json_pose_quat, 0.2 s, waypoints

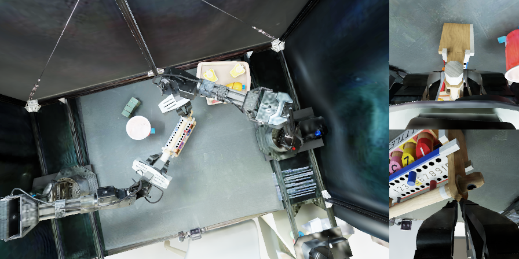R 177 -88 173, -42 -12 -90, 26 -96 0, 0. L 40 37 145, 41 -48 -77, 69 72 -8, 26. Camera 41 -83 1002, 9 -3 -100, -25 -97 0
{"right": {"position": [0.177, -0.088, 0.173], "rotation": [0.031, 0.966, 0.129, -0.223], "gripper": 0.000}, "left": {"position": [0.040, 0.037, 0.145], "rotation": [0.298, 0.341, 0.878, -0.159], "gripper": 0.026}}

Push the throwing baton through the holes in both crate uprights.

{"right": {"position": [0.177, -0.089, 0.169], "rotation": [0.034, 0.966, 0.129, -0.222]}, "left": {"gripper": 0.040}}
